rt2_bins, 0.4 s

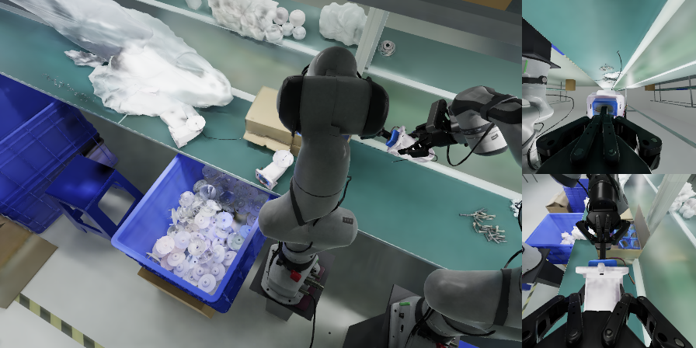R 470 35 653, 0 61 -79, 100 0 0, 64. L 468 102 672, 2 -97 -25, 100 2 1, 1. Camera -329 188 1528, 46 23 -86, 45 -89 0

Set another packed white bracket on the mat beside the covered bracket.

0 128 128 128 128 128 128 186 128 119 126 127 127 128 254
